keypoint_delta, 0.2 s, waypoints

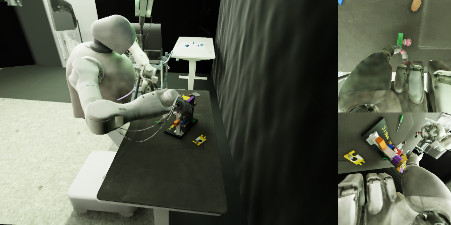R 64 616 973, -18 82 55, -95 -29 13, 94, tips -67 -41 197, -70 -153 196, -28 -79 96, -7 -84 89, 10 -90 78. L -131 751 1388, 58 79 -20, -68 33 -65, 8, tips -39 85 189, -39 101 189, -25 77 97, -6 79 93, 13 85 83. Camera 816, 0 53 85, 100 0 0

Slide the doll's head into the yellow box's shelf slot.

R500500500504502499496499501t500500500i500500500r500500500 L523502503526484507514485495m500500500r500500500l500500500
